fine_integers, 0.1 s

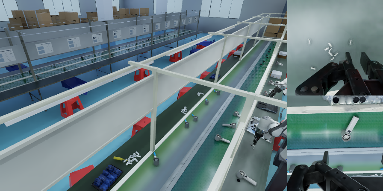R 345 -273 393, 45 1 -89, 2 100 2, 88. L 312 307 85, 1 0 -100, 21 98 0, 23. Camera 415 2119 1449, 54 -68 -49, -78 -62 0
34506,-27324,39257,386,26742,246,8760,31166,30675,8460,3303,31172,37,2263

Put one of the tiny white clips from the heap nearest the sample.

34507,-27325,39258,386,26741,246,8760,31856,30899,7485,3441,31159,3,2194
